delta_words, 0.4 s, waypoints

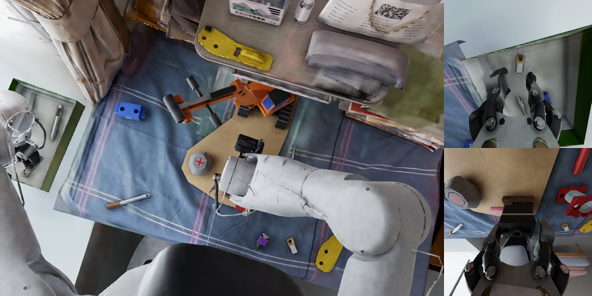R 48 1091 69, -1 100 0, 95 1 -31, 68. L -553 1159 148, -21 91 -36, -86 1 52, 35. Camera 1192, 0 99 16, 100 0 0

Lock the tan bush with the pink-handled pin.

R close 41 L left 4 down 7 away 1 tipaway 1 cw 1 open 1
